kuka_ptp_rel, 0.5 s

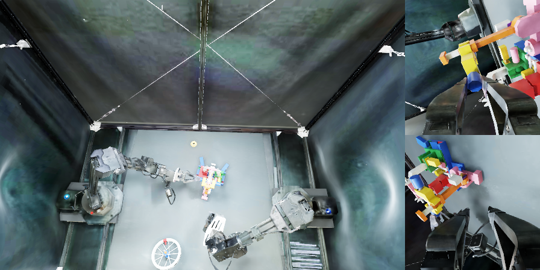R joints 28 24 3 -40 84 -120, -60 -54 121, 69 8 -72, -70 35 -62, 21. L joints 31 24 43 46 -70 96, 105 2 127, -22 -97 -7, 37 -1 -93, 17. Camera -202 5 1269, 43 -2 -90, 2 -100 3

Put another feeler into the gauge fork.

R: GRIP(22.4)
L: PTP_REL {A1 -0.25, A2 0.07, A3 0.16, A4 -0.60, A5 -0.16, A6 0.39}
L: GRIP(30.1)
